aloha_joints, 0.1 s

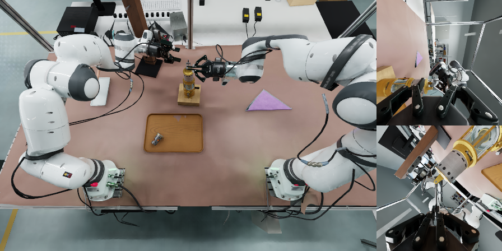R joints 30 17 3 -121 120 113 -8, 478 17 337, 5 100 3, -72 6 -69, 5. L joints -20 45 5 -82 -92 88 37, 601 73 299, -30 -95 0, 0 1 100, 68. Camera -53 17 935, 35 1 -94, -1 -100 -1
[-0.344, 0.780, 0.090, -1.439, -1.601, 1.528, 0.649, 0.77, 0.526, 0.289, 0.057, -2.110, 2.097, 1.977, -0.137, 0.06]

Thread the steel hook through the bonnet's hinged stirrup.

[-0.344, 0.780, 0.090, -1.439, -1.601, 1.528, 0.649, 0.77, 0.536, 0.294, 0.050, -2.153, 2.159, 1.961, -0.408, 0.00]
